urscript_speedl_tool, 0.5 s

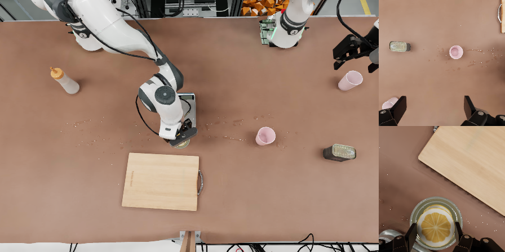R -67 1016 284, 8 99 -15, -86 -1 -52, 58. L 418 526 332, 0 100 -3, -99 0 13, 84. Camera 1063, -2 95 32, 100 2 0

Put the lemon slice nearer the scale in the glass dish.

speedl(in_tool([-0.003, -0.001, 0.027, 0.00, 0.00, 0.00]), a=5) # right
rq_move(204) # right
speedl(in_tool([0.000, 0.000, 0.000, 0.00, 0.00, 0.00]), a=5) # left
rq_move(2) # left
